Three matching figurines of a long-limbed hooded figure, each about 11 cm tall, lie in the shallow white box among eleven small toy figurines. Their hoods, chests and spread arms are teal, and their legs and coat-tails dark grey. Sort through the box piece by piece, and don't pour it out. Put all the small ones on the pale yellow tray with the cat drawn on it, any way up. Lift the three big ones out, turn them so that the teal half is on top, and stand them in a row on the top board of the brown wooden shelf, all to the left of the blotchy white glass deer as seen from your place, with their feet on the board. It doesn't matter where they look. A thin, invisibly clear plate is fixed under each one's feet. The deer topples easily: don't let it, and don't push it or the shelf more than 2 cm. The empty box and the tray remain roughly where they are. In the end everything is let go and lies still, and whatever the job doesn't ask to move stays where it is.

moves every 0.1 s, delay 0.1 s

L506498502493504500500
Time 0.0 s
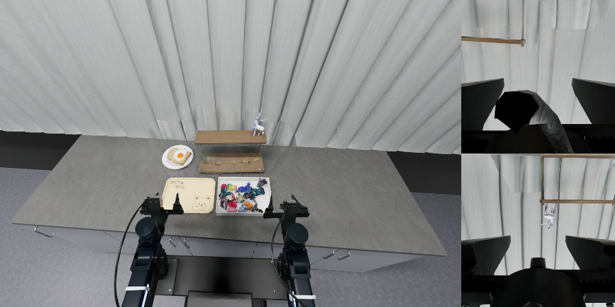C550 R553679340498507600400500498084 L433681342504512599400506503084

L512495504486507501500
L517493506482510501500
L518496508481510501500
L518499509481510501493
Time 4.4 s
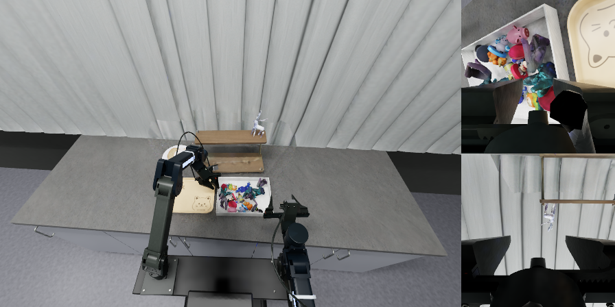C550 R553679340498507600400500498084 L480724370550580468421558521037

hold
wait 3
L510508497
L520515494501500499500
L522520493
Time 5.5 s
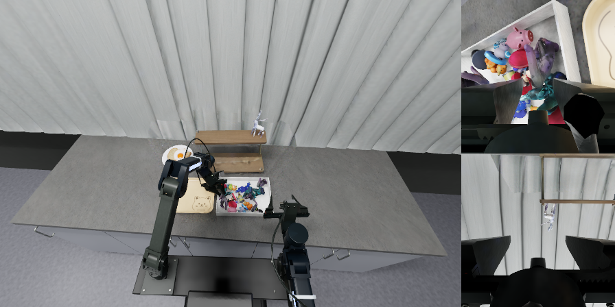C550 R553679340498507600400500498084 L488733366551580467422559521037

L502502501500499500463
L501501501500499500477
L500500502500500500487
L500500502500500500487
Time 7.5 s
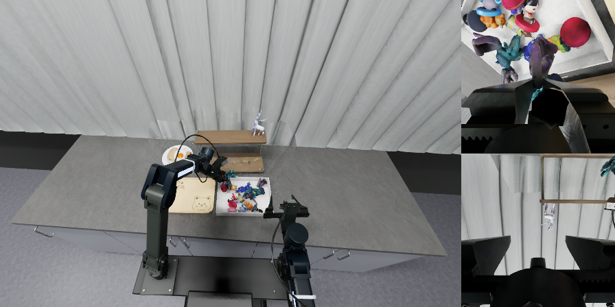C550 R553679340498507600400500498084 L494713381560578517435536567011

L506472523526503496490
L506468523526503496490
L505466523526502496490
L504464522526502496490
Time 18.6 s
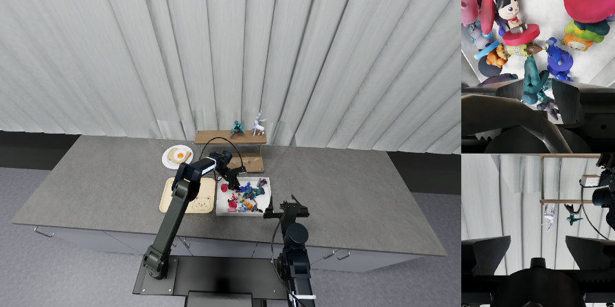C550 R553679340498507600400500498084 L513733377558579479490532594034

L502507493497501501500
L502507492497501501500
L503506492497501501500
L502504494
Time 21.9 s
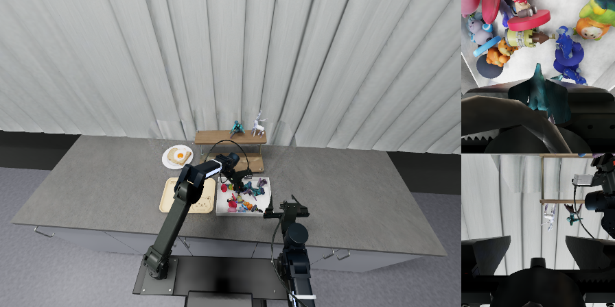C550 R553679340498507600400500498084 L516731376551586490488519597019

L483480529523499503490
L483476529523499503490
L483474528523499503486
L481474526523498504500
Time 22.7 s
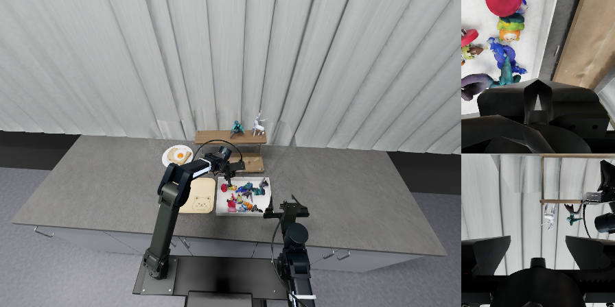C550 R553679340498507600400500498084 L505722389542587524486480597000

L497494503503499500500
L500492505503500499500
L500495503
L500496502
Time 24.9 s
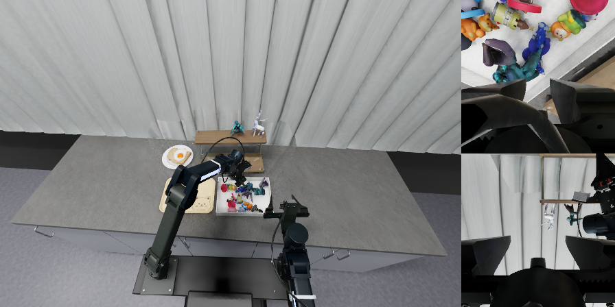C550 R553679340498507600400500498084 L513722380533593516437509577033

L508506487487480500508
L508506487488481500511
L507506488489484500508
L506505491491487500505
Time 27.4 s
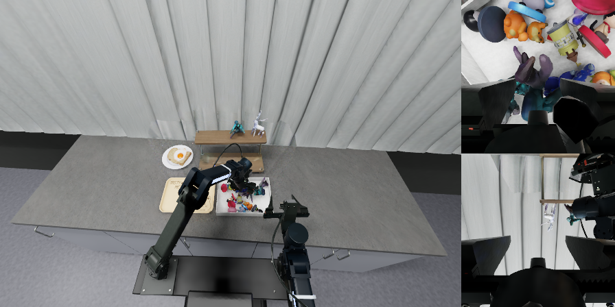C550 R553679340498507600400500498084 L522736371532595501414529542054

L508512501
L506508501
L504503501500500499460
L503501501500500499460
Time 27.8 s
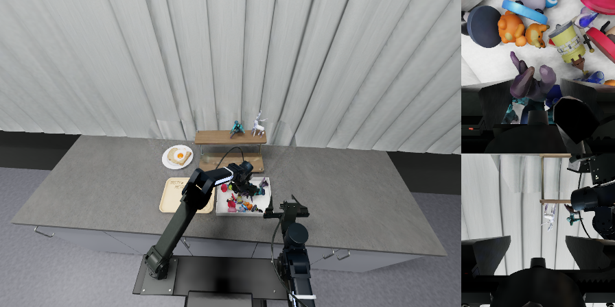C550 R553679340498507600400500498084 L524740372533595501414529543041

L502500500500500499460
L501500500500500500470
L501500500500500500470
L501501499500500500470
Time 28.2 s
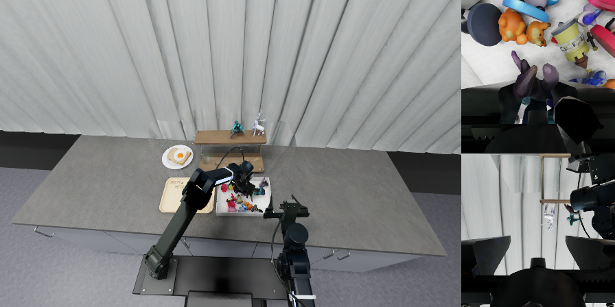C550 R553679340498507600400500498084 L524740372533594502414529542031

L500488499
L501476500
L495462509504499496490
L491453520509499493490
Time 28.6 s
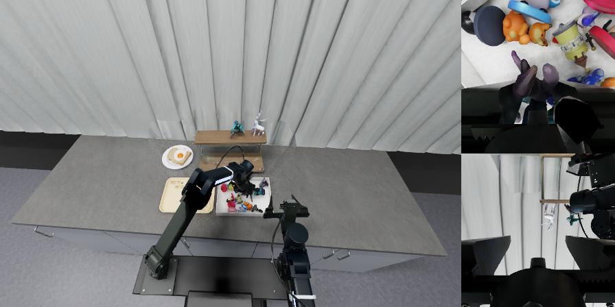C550 R553679340498507600400500498084 L524734371533594502414529542031

L484454531515498490490
L477459537518497488490
L474460536520497488490
L474458534522497488490
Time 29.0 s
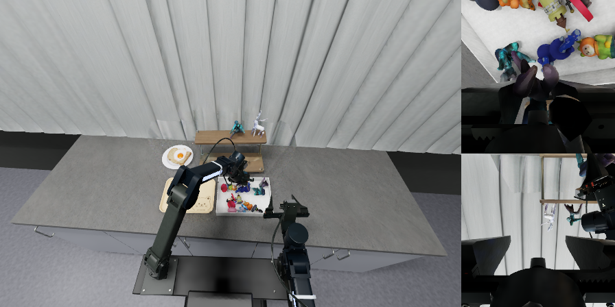C550 R553679340498507600400500498084 L514720383543588521416531544031

L473456532523497489490
L472455531523498490490
L468455529523498491490
L466455527524497492490
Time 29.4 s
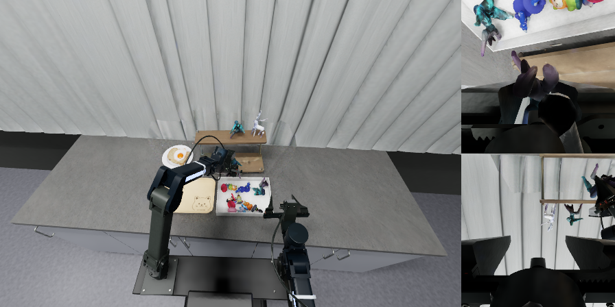C550 R553679340498507600400500498084 L501706393550574545417528547031

L480469518517498495490
L495482510509500497490
L504492502504502499490
L502494501
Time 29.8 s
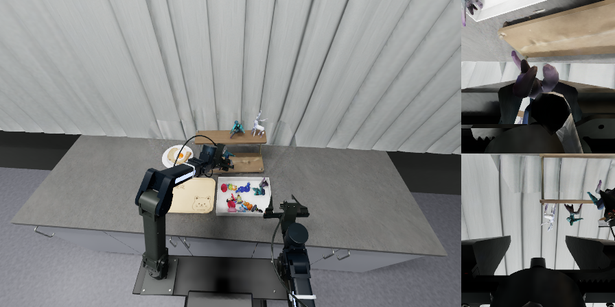C550 R553679340498507600400500498084 L496700397551565555416525548031

L502494501
L502493501
L501494501
L501495501
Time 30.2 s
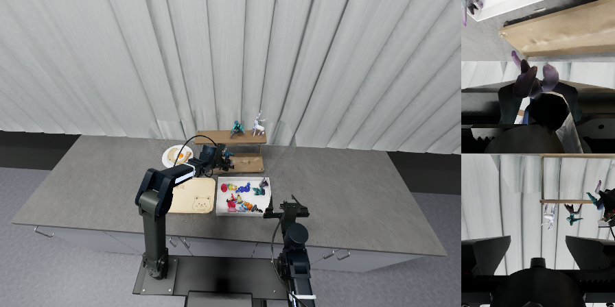C550 R553679340498507600400500498084 L496699397552565556417524550031

L500497501
L500499500
hold
hold
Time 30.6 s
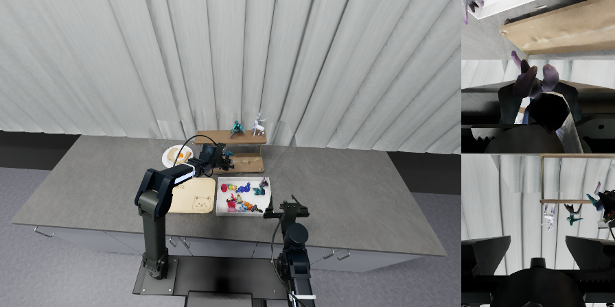C550 R553679340498507600400500498084 L496698397552564556417524550031

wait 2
L488487508507498499490
L476474516515496498490
L467465524520495498490
L466464526522495499490
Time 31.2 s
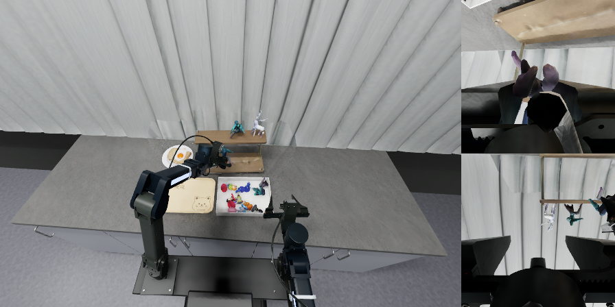C550 R553679340498507600400500498084 L489691401551554567416519550031

L466467526521495501490
L465467527521494501490
L468473527518495501490
L471479527515496502490
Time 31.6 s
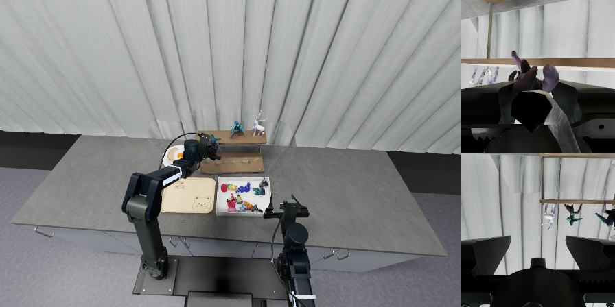C550 R553679340498507600400500498084 L475679411545535582412505547031

L475484527513497502490
L486491517508498501490
L487493519508498501490
L485492526509497502490
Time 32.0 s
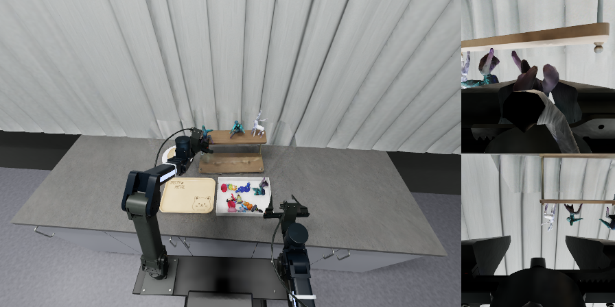C550 R553679340498507600400500498084 L468674419542525587410497544031

L481493529510496502490
L484495521507497502490
L493502517504498501490
L500507516503499501490
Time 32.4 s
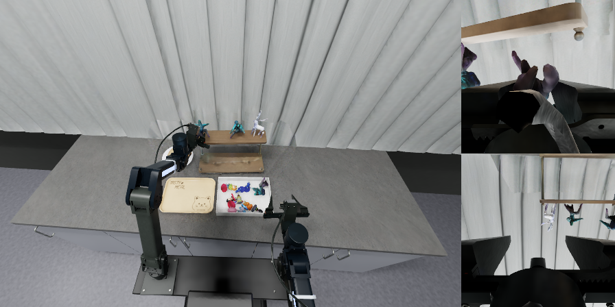C550 R553679340498507600400500498084 L462672427538517591409491540031

L503511514
L502510512501499500490
L501507510
L500506509501498500490
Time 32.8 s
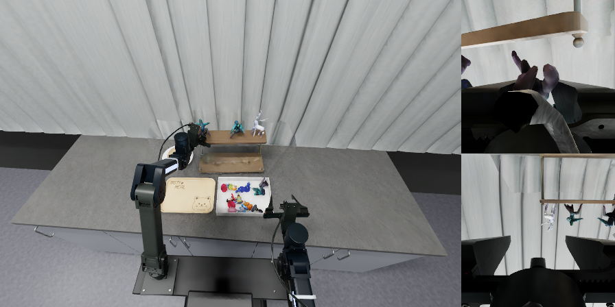C550 R553679340498507600400500498084 L463675432539516591409489540031

L500506508
L500507508
L500507508501499500490
L500506507
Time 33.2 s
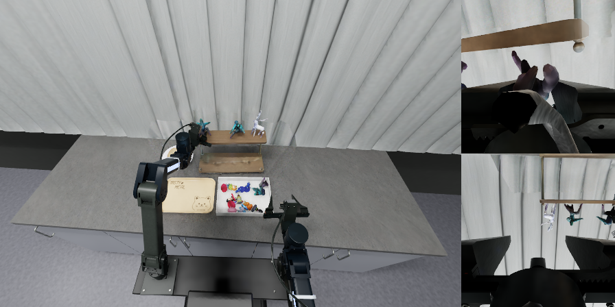C550 R553679340498507600400500498084 L463677434538515591409489540031

L500504505
L499502503
L499503502
L499503502
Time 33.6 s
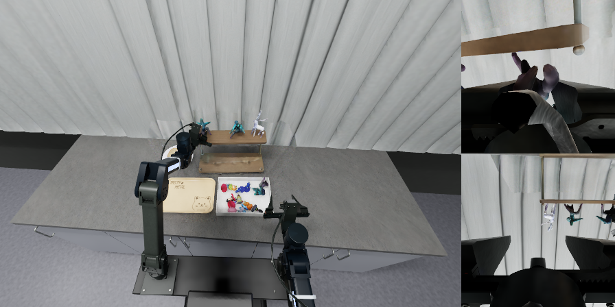C550 R553679340498507600400500498084 L464677435538514591409489540031

L499504502
L499503501
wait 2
L500501500500499500514
L500501500500499500513
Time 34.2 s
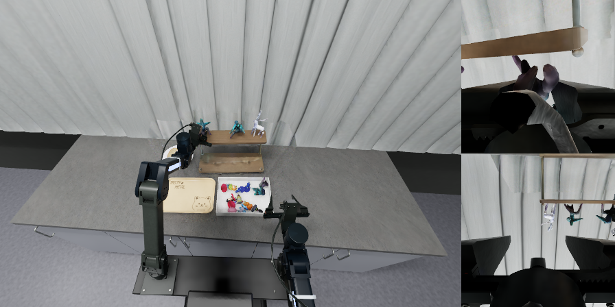C550 R553679340498507600400500498084 L463678435537514592409488539031

L500501500500500500511
L500503500
L500503500
hold
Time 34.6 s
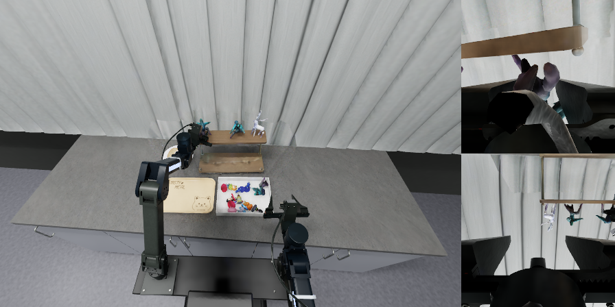C550 R553679340498507600400500498084 L463678435537514592408488538042

hold
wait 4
L494496487
L487491474
L489487480
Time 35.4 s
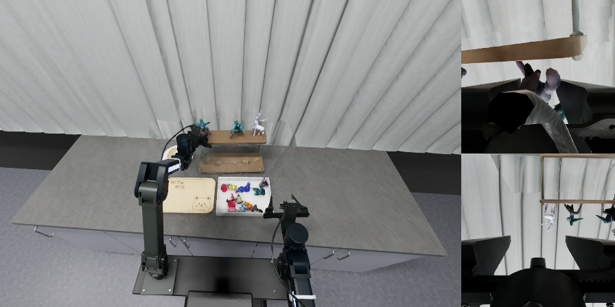C550 R553679340498507600400500498084 L462679430537517591408489539042

L490484480
L489490471
L488488465
L490487478
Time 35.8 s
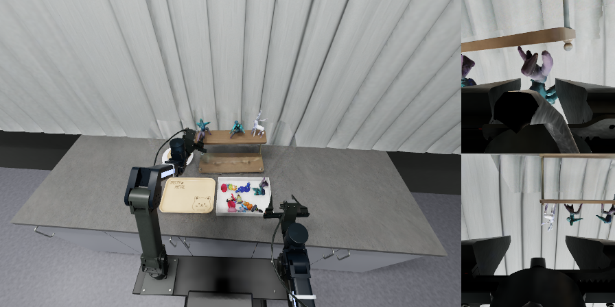C550 R553679340498507600400500498084 L457675420537516592408489539042

L499500479498502504500
L506514473493503507500
L506512479494503506500
L513515492493503507500
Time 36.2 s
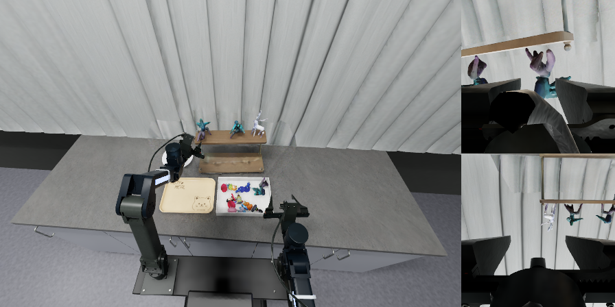C550 R553679340498507600400500498084 L458678412538523590410486541042

L520522500491504509500
L519522502491504509500
L518525500490505510506
L520526499489505512506
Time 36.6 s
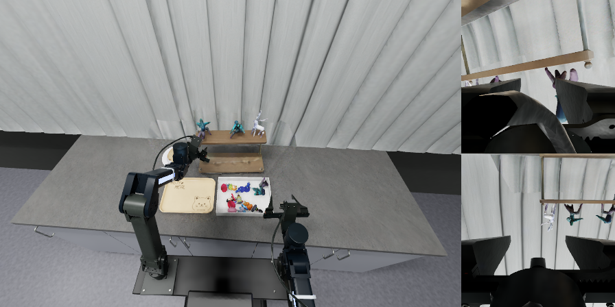C550 R553679340498507600400500498084 L465686413540537584414483548044

L517521498492504509500
L519523496491506510500
L520525496490507512500
L514519496492505509500
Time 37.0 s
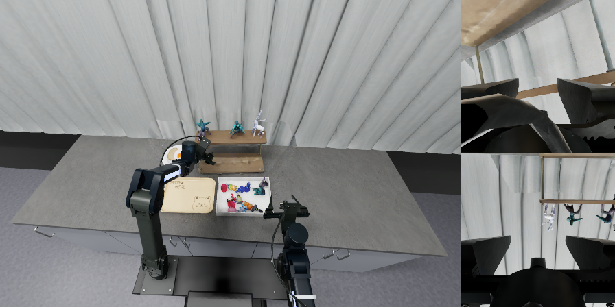C550 R553679340498507600400500498084 L472695413539553575421478557047

L517522494492506510500
L519524495491508512500
L523528492489510515500
L523530489488511515500
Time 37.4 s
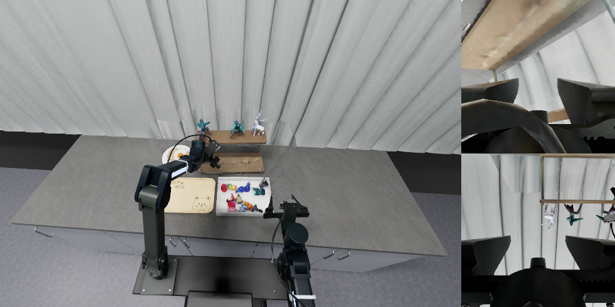C550 R553679340498507600400500498084 L480704411537567564430475567047

L520529488488511515505
L519528487488511515505
L518527485488512515500
L517526483489513514500
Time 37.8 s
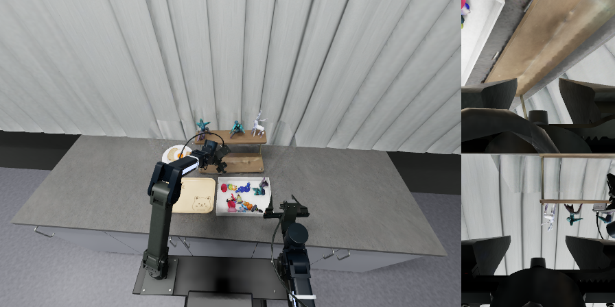C550 R553679340498507600400500498084 L488714408532582548446475580051

L515525481489513514500
L514524481489513514500
L513523479489513514500
L511523478488514514500
